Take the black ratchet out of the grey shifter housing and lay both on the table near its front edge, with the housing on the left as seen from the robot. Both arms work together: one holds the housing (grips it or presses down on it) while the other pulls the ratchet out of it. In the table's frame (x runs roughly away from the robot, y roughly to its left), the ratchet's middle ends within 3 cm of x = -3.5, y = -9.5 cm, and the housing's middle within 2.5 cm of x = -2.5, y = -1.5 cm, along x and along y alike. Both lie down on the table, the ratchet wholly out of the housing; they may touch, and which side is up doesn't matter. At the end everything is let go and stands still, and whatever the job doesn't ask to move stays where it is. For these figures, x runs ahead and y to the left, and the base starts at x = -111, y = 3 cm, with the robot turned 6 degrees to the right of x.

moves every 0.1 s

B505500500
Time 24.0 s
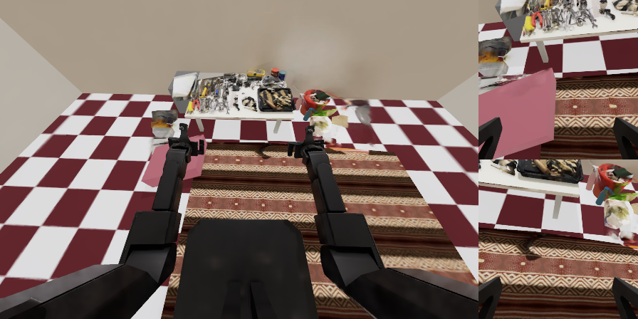C560 R573630351509556583599485499099e578605234 L440627352492553584599514500099e434605234

B510500500
R501502499 B515499500
B519499500
B520499500
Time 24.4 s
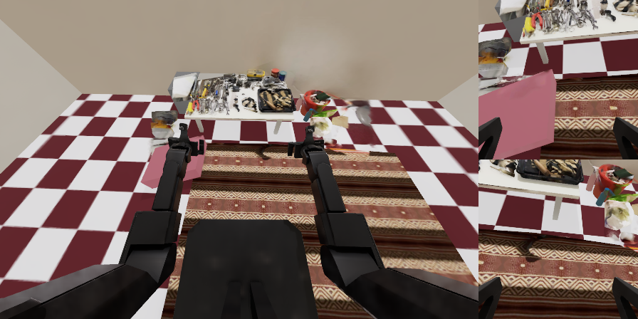C560 R573630351509556583599485499099e578605234 L440627352492553584599514500099e434605234

B520499500
B520499500
B520499500
B520499500
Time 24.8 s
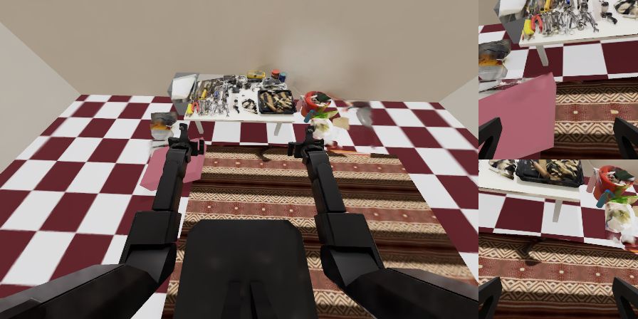C560 R573630351509556583599485499099e578605234 L440627352492553584599514500099e434605234

B520498500
B520498500
B521498500
B521498500
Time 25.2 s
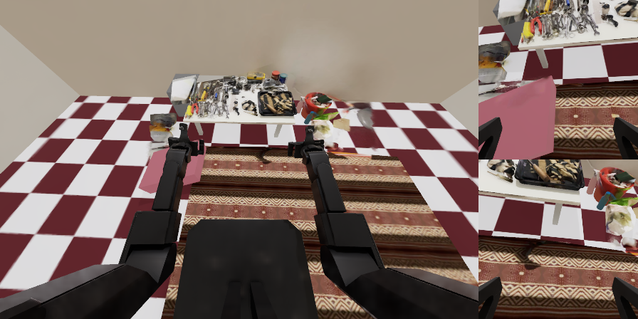C560 R573630351509556583599485499099e578605234 L440627352492553584599514500099e434605234

B521499500
B520499500
B520499500
B520498500
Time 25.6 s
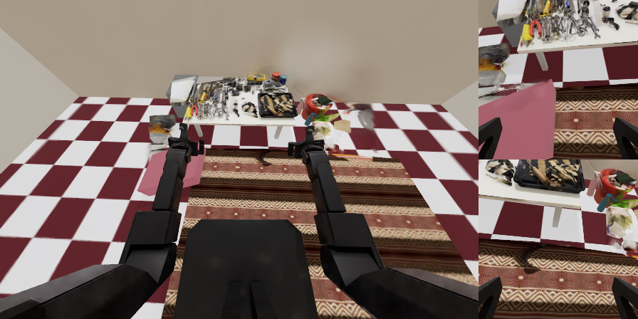C560 R573630351509556583599485499099e578605234 L440627352492553584599514500099e434605234

B520498500
B520498500
B520498500
B520499500
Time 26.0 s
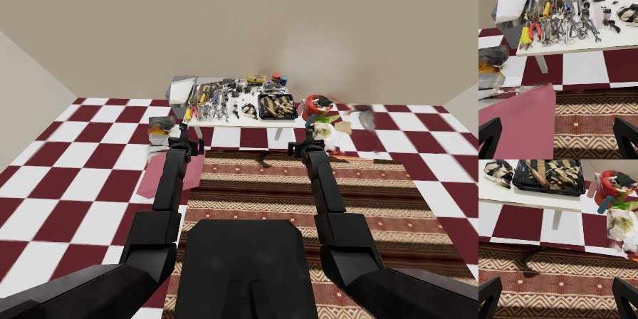C560 R573630351509556583599485499099e578605234 L440627352492553584599514500099e434605234

B520499500
B521499500
B521499500
B521498500
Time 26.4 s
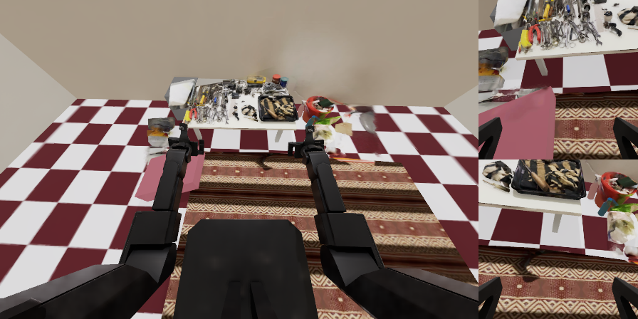C560 R573630351509556583599485499099e578605234 L440627352492553584599514500099e434605234

B520498500
B520498500
B520498500
B520499500
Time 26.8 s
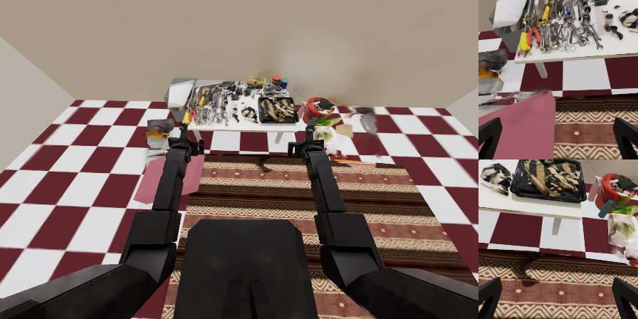C560 R573630351509556583599485499099e578605234 L440627352492553584599514500099e434605234

B520499500
B520499500
B520498500
B520498500
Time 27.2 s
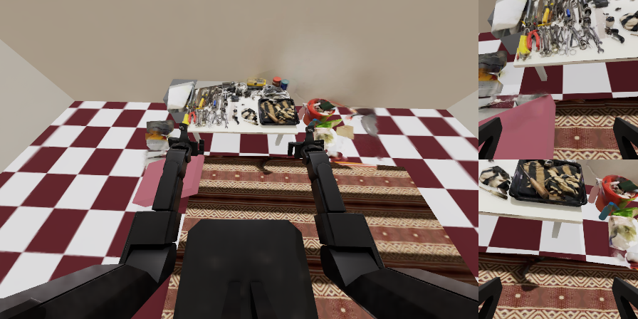C560 R573630351509556583599485499099e578605234 L440627352492553584599514500099e434605234

B520498500
B521498500
B521499500
B521499500
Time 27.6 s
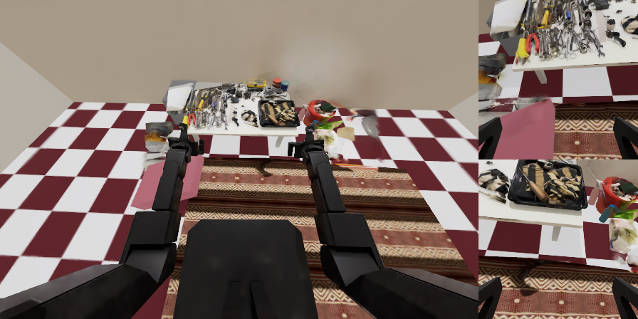C560 R573630351509556583599485499099e578605234 L440627352492553584599514500099e434605234

B520499500
B520499500
B520498500
B520498500
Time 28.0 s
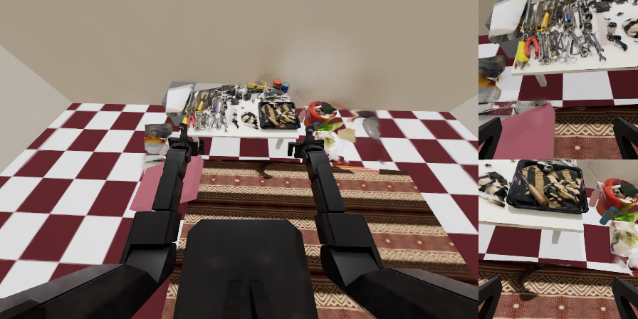C560 R573630351509556583599485499099e578605234 L440627352492553584599514500099e434605234

B520498500
B520498500
B520499500
B520499500
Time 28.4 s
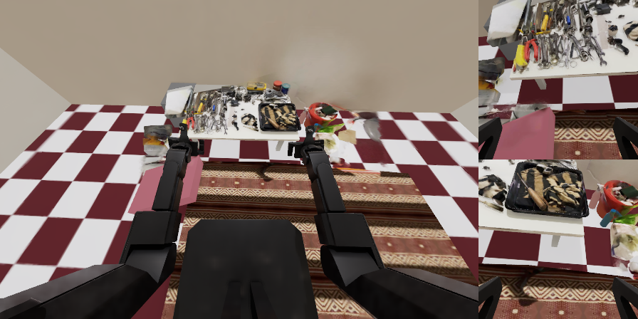C560 R573630351509556583599485499099e578605234 L440627352492553584599514500099e434605234

B520499500
B521498500
B521498500
B521498500
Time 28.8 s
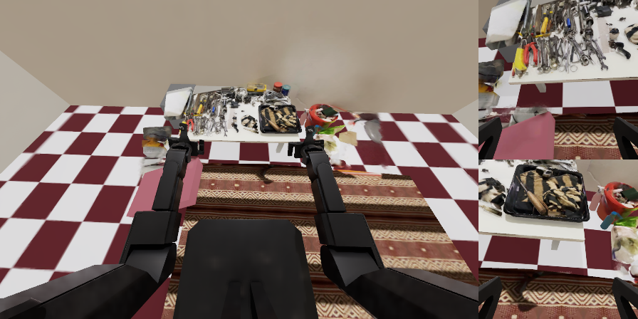C560 R573630351509556583599485499099e578605234 L440627352492553584599514500099e434605234

B520498500
B520499500
B520499500
B520499500
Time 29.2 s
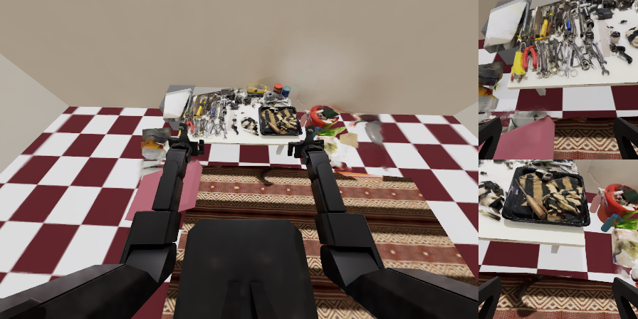C560 R573630351509556583599485499099e578605234 L440627352492553584599514500099e434605234

B520498500
B520498500
B520498500
B520498500
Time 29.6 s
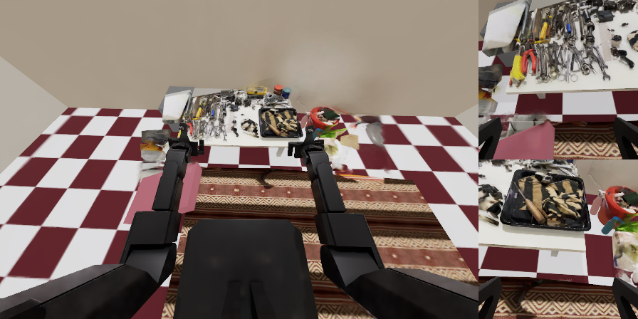C560 R573630351509556583599485499099e578605234 L440627352492553584599514500099e434605234

B521499500
B521499500
B521499500
B520499500
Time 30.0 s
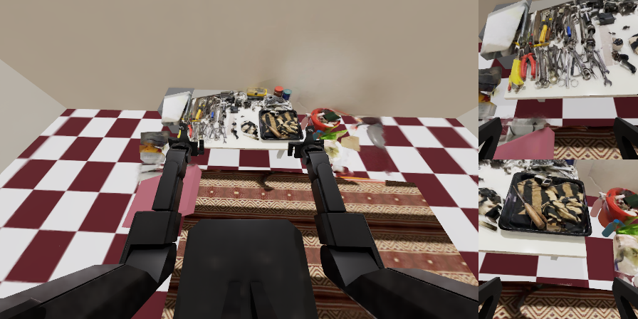C560 R573630351509556583599485499099e578605234 L440627352492553584599514500099e434605234

B520498500
B520498500
B520498500
B520498500
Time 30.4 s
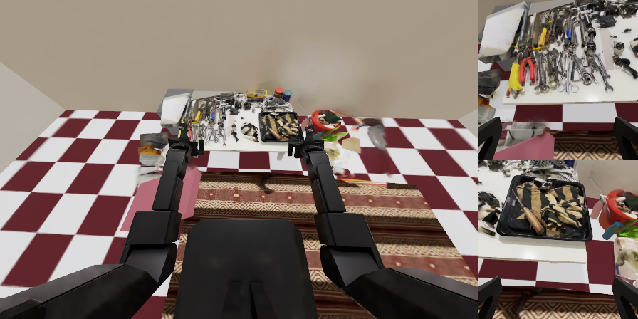C560 R573630351509556583599485499099e578605234 L440627352492553584599514500099e434605234

B520499500
B520499500
B520499500
B520498500
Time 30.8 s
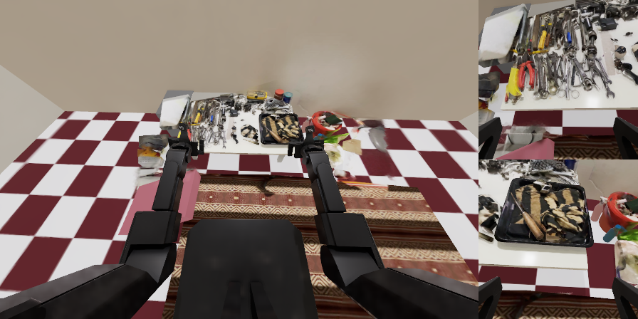C560 R573630351509556583599485499099e578605234 L440627352492553584599514500099e434605234

B520498500
B521498500
B521498500
B521499500
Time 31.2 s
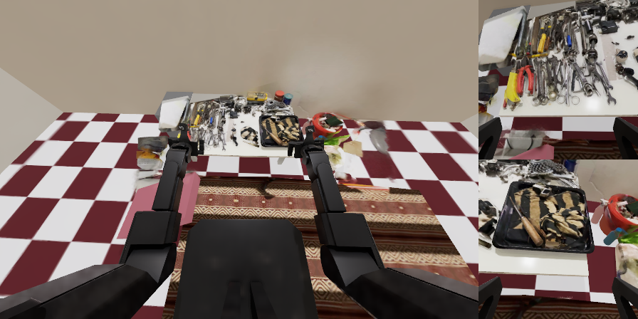C560 R573630351509556583599485499099e578605234 L440627352492553584599514500099e434605234

B520499500
B520499500
B520499500
B520498500
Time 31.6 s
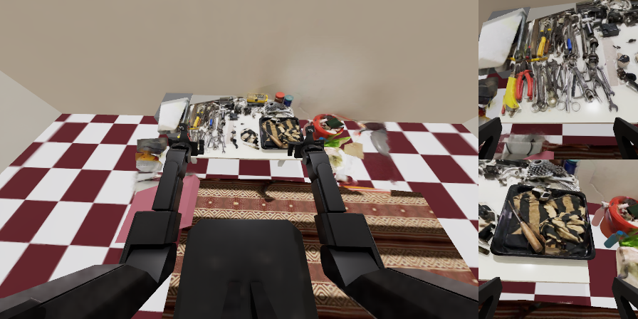C560 R573630351509556583599485499099e578605234 L440627352492553584599514500099e434605234

B520498500
B520498500
B520498500
B520499500
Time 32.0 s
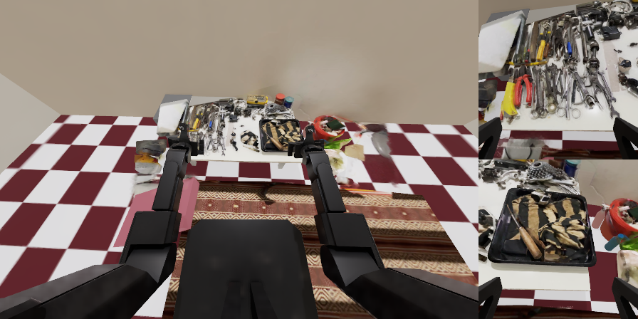C560 R573630351509556583599485499099e578605234 L440627352492553584599514500099e434605234

B520499500
B521499500
B521498500
B521498500
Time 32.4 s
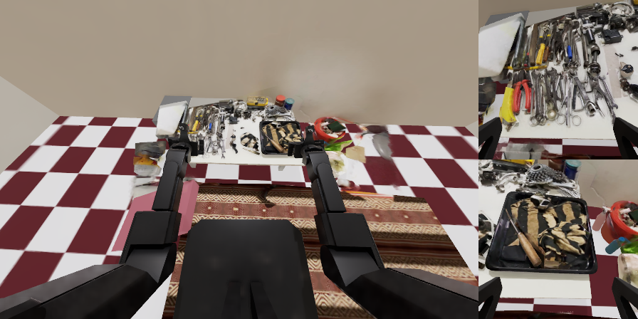C560 R573630351509556583599485499099e578605234 L440627352492553584599514500099e434605234

B520498500
B520498500
B520499500
B520499500
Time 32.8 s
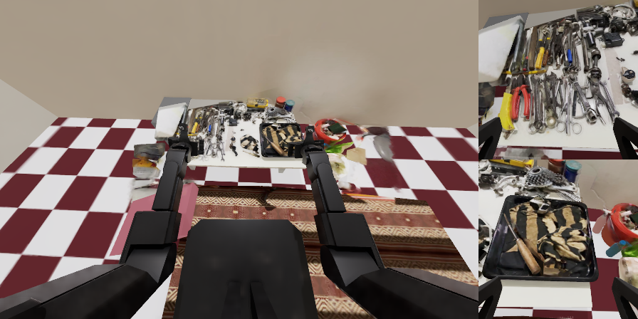C560 R573630351509556583599485499099e578605234 L440627352492553584599514500099e434605234

B520499500
B520499500
B520498500
B520498500
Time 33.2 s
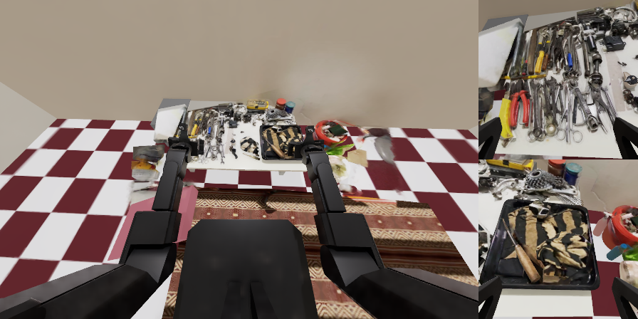C560 R573630351509556583599485499099e578605234 L440627352492553584599514500099e434605234

B520498500
B521498500
B521499500
B521499500
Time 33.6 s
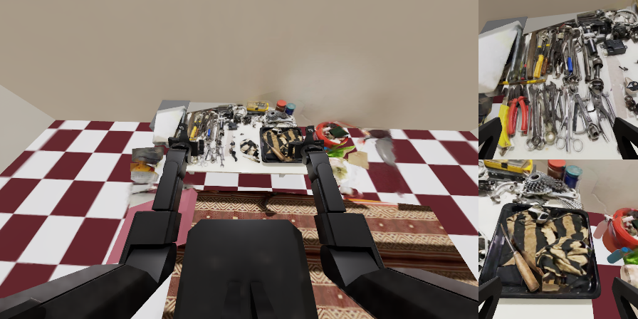C560 R573630351509556583599485499099e578605234 L440627352492553584599514500099e434605234

B520499500
B520498500
B520498500
B520498500
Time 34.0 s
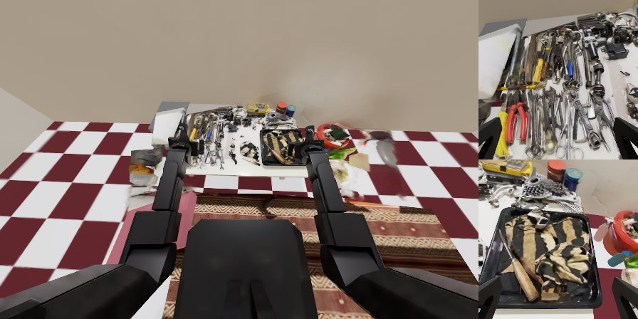C560 R573630351509556583599485499099e578605234 L440627352492553584599514500099e434605234

B520498500
B520499500
B520499500
B520499500
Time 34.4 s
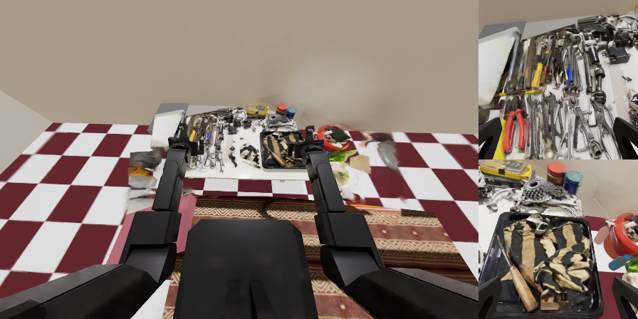C560 R573630351509556583599485499099e578605234 L440627352492553584599514500099e434605234

B521499500
B521498500
B521498500
B520498500
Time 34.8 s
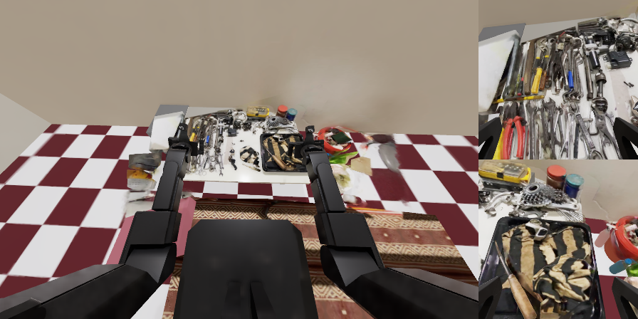C560 R573630351509556583599485499099e578605234 L440627352492553584599514500099e434605234

B520498500
B520499500
B520499500
B520499500
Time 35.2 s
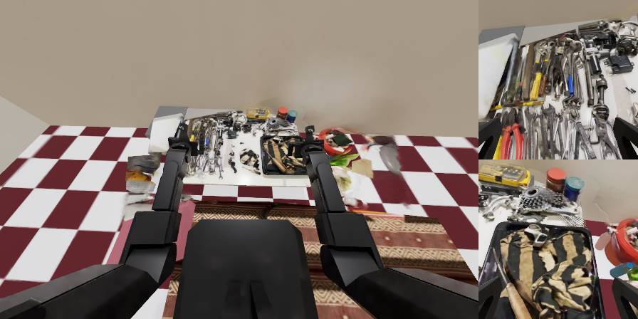C560 R573630351509556583599485499099e578605234 L440627352492553584599514500099e434605234

B520498500
B520498500
B520498500
B520498500
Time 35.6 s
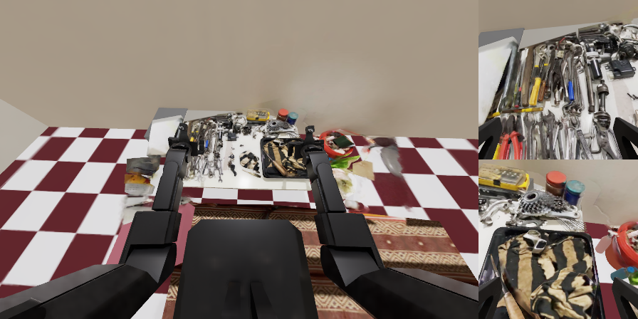C560 R573630351509556583599485499099e578605234 L440627352492553584599514500099e434605234

B520499500
B521499500
B521499500
B521499500
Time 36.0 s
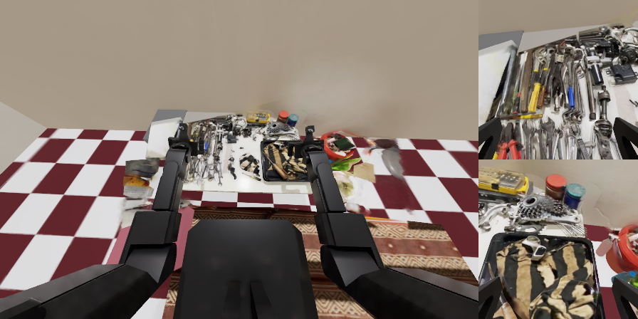C560 R573630351509556583599485499099e578605234 L440627352492553584599514500099e434605234

B520498500
B520498500
B520498500
B520498500
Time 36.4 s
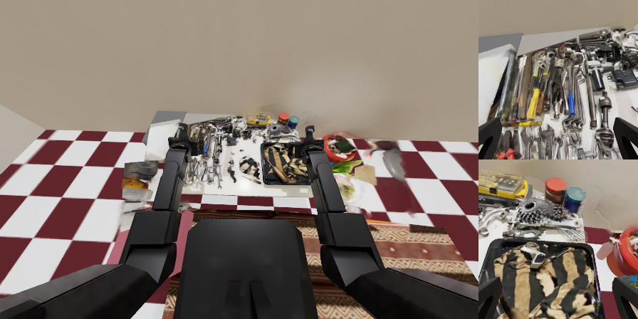C560 R573630351509556583599485499099e578605234 L440627352492553584599514500099e434605234

B520499500
B520499500
B520499500
B520498500
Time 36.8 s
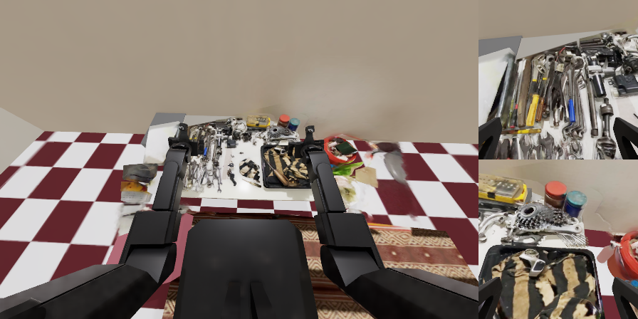C560 R573630351509556583599485499099e578605234 L440627352492553584599514500099e434605234

B520498500
B521498500
B521498500
B521499500
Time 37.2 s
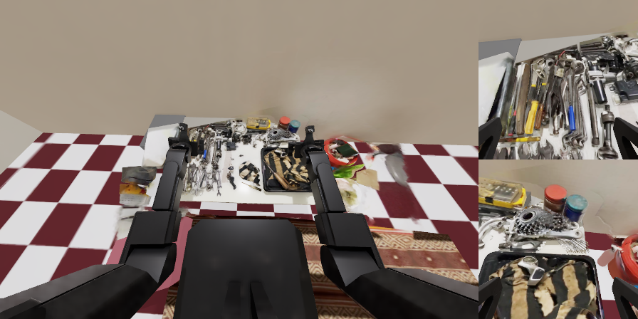C560 R573630351509556583599485499099e578605234 L440627352492553584599514500099e434605234

B520499500
B520499500
B520499500
B520498500
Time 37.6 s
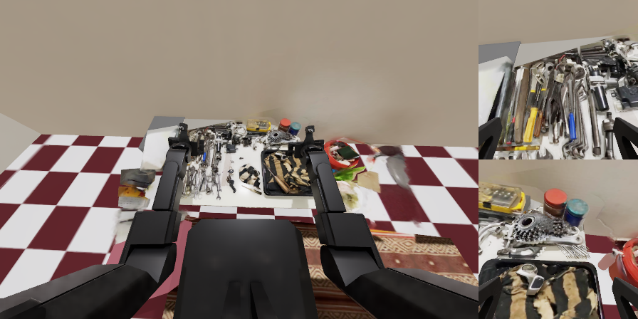C560 R573630351509556583599485499099e578605234 L440627352492553584599514500099e434605234

B520498500
B520498500
B515499500
B510499500
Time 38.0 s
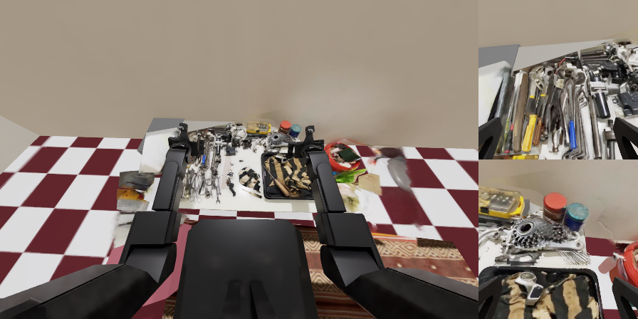C560 R573630351509556583599485499099e578605234 L440627352492553584599514500099e434605234

B506499500
hold
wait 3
R500507500e500507500 L500507500e500507500
R500514500e500514500 L500514500e500514500
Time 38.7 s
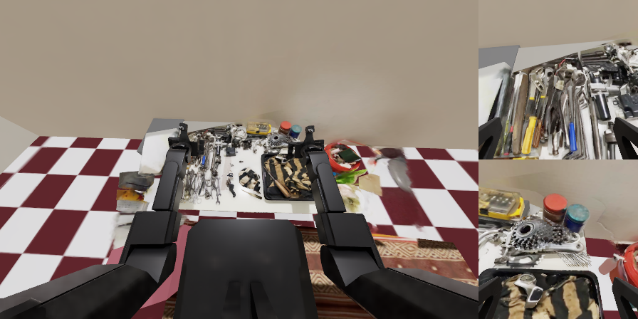C560 R573630351509556583599485499099e578605234 L440627352492553584599514500099e434605234

R500521500e500521500 L500521500e500521500
R500526500e500527500 L500526500e500527500
R500531500e500531500 L500531500e500531500
R500535500e500535500 L500535500e500535500
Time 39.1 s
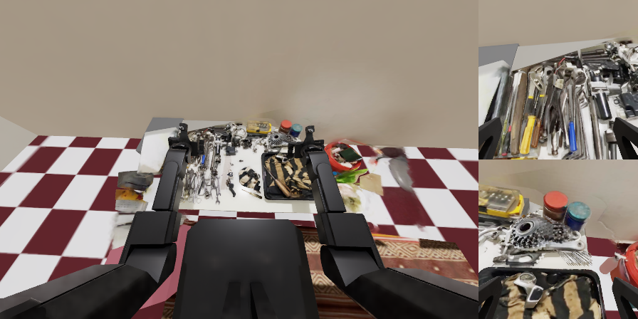C560 R573630351509555583599485499099e578605234 L440627352492553585599514500099e434605234

R500539500e500539500 L500539500e500539500
R500542499e501542500 L501543499e500542500
R500542499e501546500 L501544498e500547500
R500541499e501550500 L501543499e499550500
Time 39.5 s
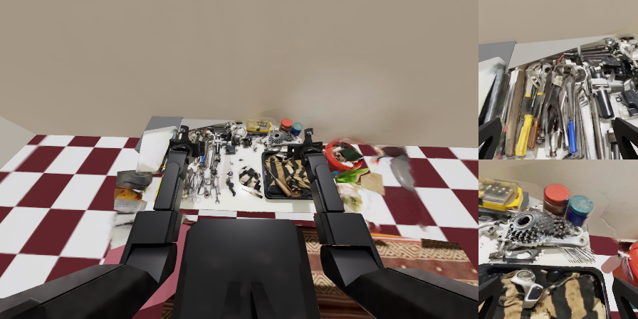C560 R573634351509555583599485499099e578605234 L440630352493552585599514500099e434605234

R499541499e501554500 L501543499e498554501
R498541499e501558500 L500543499e497558500
R496542499e502562500 L501543498e497562500
R497542499e503566500 L501543498e496566500
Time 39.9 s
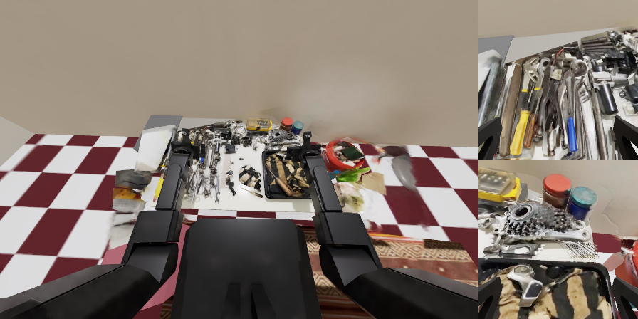C560 R574639351509556583599485499099e578605234 L440634352492552585599514500099e435605234

R497534499e504563500 L502536498e495562500
R497526500e505559500 L502529499e494559500
R497527501e505563500 L502530500e494563500
R496525502e505560500 L502527500e494560500
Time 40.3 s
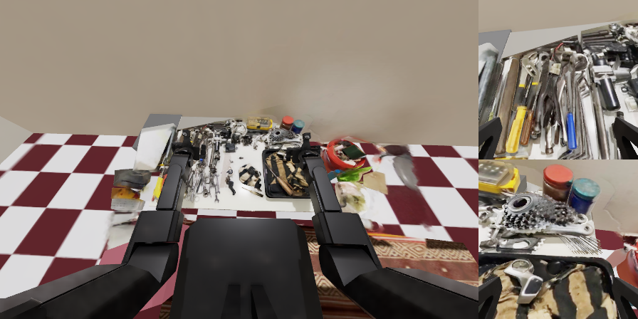C560 R574640350509557582599485499099e577605234 L440636351492553584599514500099e435605234

R497530501e505564500 L502531500e494564500
R496526501e505561500 L502528500e494561500
R497524501e505559500 L502527499e494559500
R496522501e505557500 L502524500e494557500
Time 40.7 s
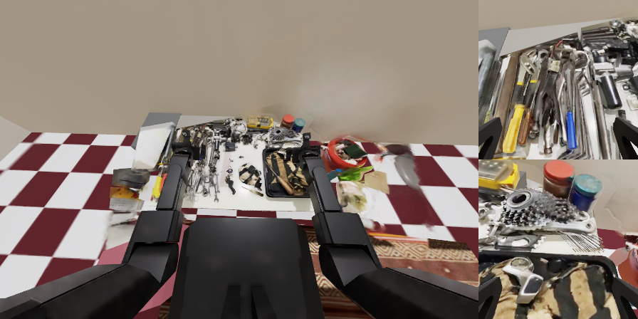C560 R574640350509557582599485499099e577605234 L440636351492554584599514500099e435605234

R497520501e505555500 L502522501e494555501
R496519502e505553500 L502519501e494553500
R497520501e505551500 L502518501e494551500
R497520501e505549500 L501518501e494549500
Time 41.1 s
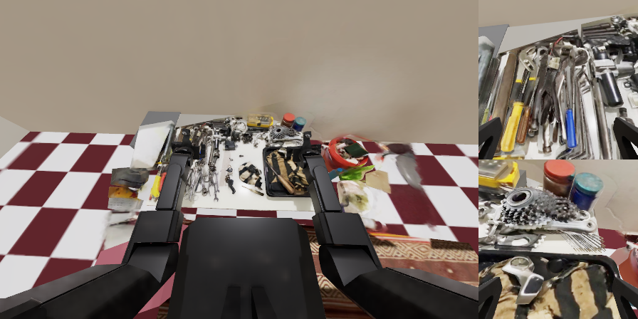C560 R573638350510556582599485499099e577605234 L440634351492554584599514500099e435605234

R498519501e505547500 L500519501e494547500
R498519501e505545500 L500518501e495545500
R498520501e505543500 L501518501e495543501
R498520501e504542500 L501517501e495541501
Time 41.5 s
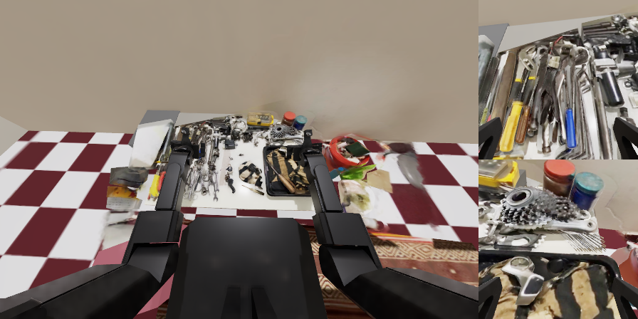C560 R573635351510556582599485499099e577605234 L440632351492554584599514501099e435605234

R497520501e504540500 L501518501e496540501
R498520501e504538500 L501518501e496538501
R498520501e504536500 L500519501e496535501
R498520501e504534500 L500519501e496534501
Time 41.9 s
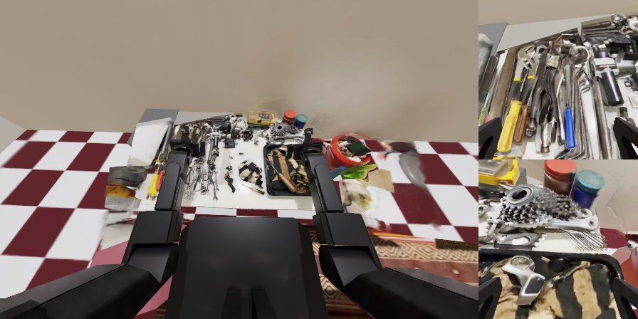C560 R573633351510556582599485499099e577605234 L440630351492554584599514501099e435605234

R499520501e504532500 L500518501e496532501
R499520501e504530500 L500518501e496530501
R500519500e504528500 L499518501e496528501
R500519500e504526500 L499518501e496526501
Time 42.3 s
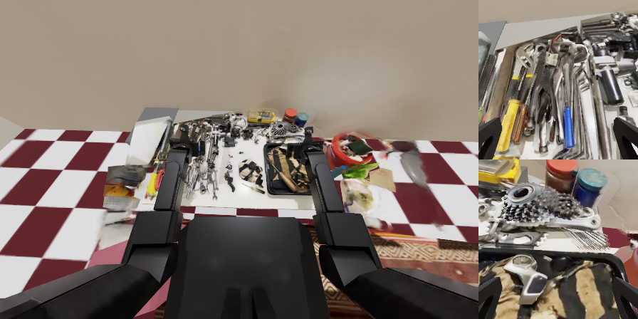C560 R572631351509556582599485499099e577605234 L440628351492554584599513501099e435605234

R501519501e503524500 L499518501e497524500
R501520501e503522501 L499517501e497522500
R501518500e503519500 L499516501e498519500
R501515500e503516500 L499513501e498516500
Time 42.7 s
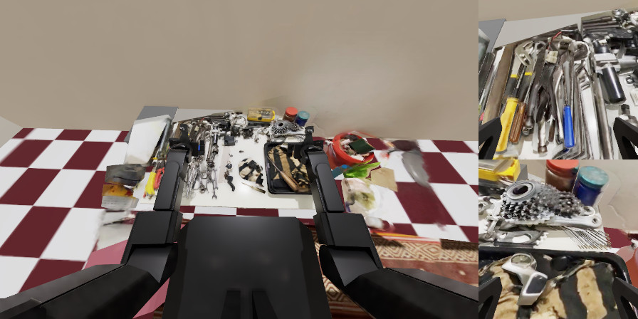C560 R572631351509556582599485499099e578605234 L440628351492554584599514501099e435605234

R501512501e503513500 L499510500e498513500
R501509501e503510501 L499507500e497510500
R501506500e503507500 L499504501e498507500
R501504499 L499502500
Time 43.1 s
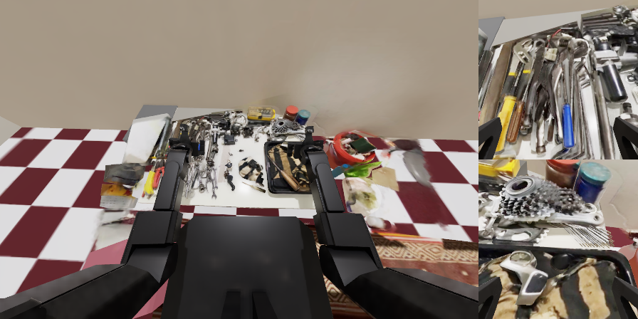C560 R572631351509556582599485499099e578605234 L440628351492554584599514501099e435605234

R501502500
R501502500
R501502500 L498501500
R501502500
R501502500 L498501500
R501502500
R500502500
hold
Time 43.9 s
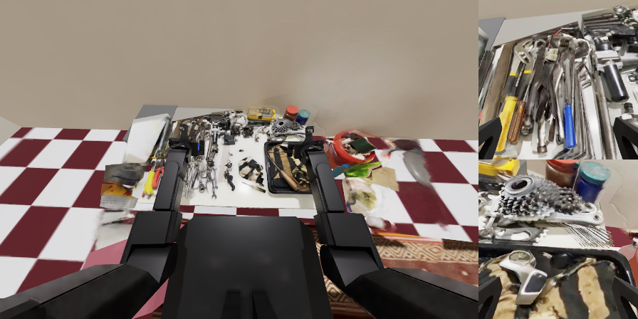C560 R573631351509556582599485499099e578605234 L440628352492554584599514501099e434605234

hold
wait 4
R493501498499497499460 L504501494501501499460
R485501497497493499460 L507501489502502499460
R474498495496489498460 L512502477503504498466
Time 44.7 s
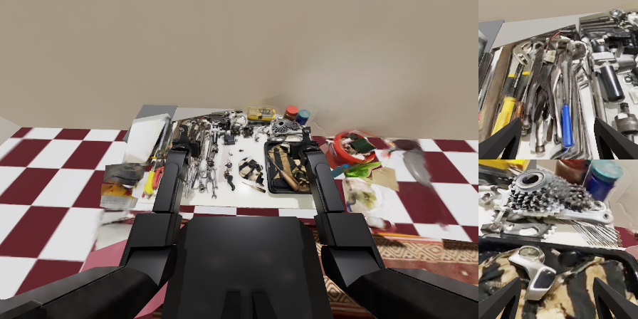C560 R569632350505559580599484506057e579605234 L441627350494551586599512499058e434605231

R468494494496486497478 L517503470504505498486
R464493494496484497494 L518503467504505498500
R464494494495484497500 L520501468504506497500
R476494497498490498500 L515499478503504498500
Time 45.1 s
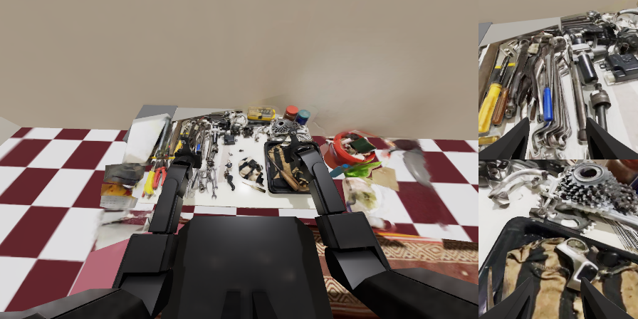C560 R555633346490567574594482529042e581604235 L447629338502547588599509493050e434605219

R475491499499490498500 L514499478504504498500
R468492498496486497500 L518498475506505498500
R473490501499489499500 L515503475502504498500
R475490501499489499500 L515505474501504498500
